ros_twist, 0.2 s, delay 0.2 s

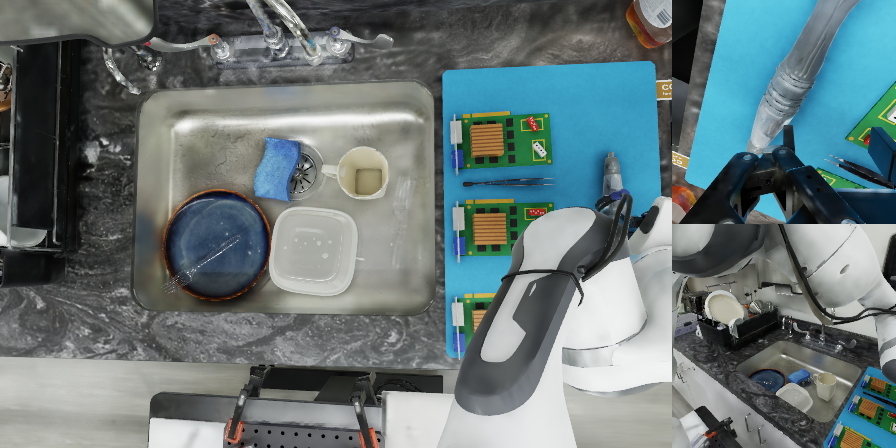R 503 -457 76, 35 -2 -94, -40 90 -17, 58. Camera 444 -185 865, 8 13 -99, 2 -99 -13

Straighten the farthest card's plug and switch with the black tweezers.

twist: {linear: {x: 0.039, y: 0.065, z: -0.003}, angular: {x: -0.39, y: 0.32, z: 0.51}}
gripper: {position: 0.058}
